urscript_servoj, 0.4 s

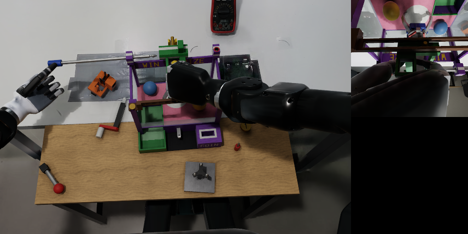R joints -106 -37 117 3 -37 8 -11, 537 -19 196, 66 2 -75, -2 100 1, 15, tips -6 91 167, -6 133 176, -16 97 119, -34 98 119, -51 98 109. L joints -61 57 -73 35 -123 11 -13, 603 294 192, 48 -77 42, 70 4 -72, 15, tips -14 99 168, -14 141 176, 1 103 122, 22 107 121, 38 110 118. Camera 149 -7 872, 40 1 -92, -3 -100 -3
servoj([-1.8470, -0.6474, 2.0485, 0.0581, -0.6404, 0.1386, -0.1843]) # right
rq_move(216) # right
set_thumb([-0.006, 0.091, 0.167]) # right
set_index([-0.006, 0.133, 0.176]) # right
set_middle([-0.016, 0.097, 0.119]) # right
set_ring([-0.034, 0.098, 0.119]) # right
set_little([-0.051, 0.098, 0.109]) # right
servoj([-1.0732, 0.9897, -1.2687, 0.6143, -2.1481, 0.1862, -0.2236]) # left
rq_move(214) # left
set_thumb([-0.014, 0.099, 0.168]) # left
set_index([-0.014, 0.141, 0.176]) # left
set_middle([0.001, 0.103, 0.122]) # left
set_ring([0.022, 0.107, 0.121]) # left
set_little([0.038, 0.110, 0.118]) # left

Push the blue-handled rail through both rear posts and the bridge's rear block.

servoj([-1.8596, -0.6404, 2.0396, 0.0931, -0.6076, 0.0612, -0.1951]) # right
rq_move(255) # right
servoj([-1.0749, 0.9897, -1.2687, 0.6143, -2.1481, 0.1856, -0.2191]) # left
rq_move(255) # left
set_thumb([-0.014, 0.098, 0.168]) # left
set_middle([0.001, 0.103, 0.121]) # left
